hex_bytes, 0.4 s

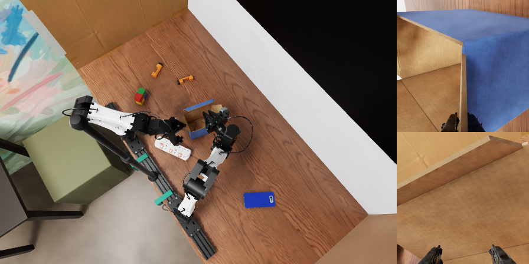R 59 1146 463, -56 9 82, 75 48 46, 30. L -62 1195 416, 75 59 31, -55 81 -22, 2. Camera 1349, 1 95 31, 100 -1 0

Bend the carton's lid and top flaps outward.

82A81F9F97FD8067FEB06800800800803801808FFF
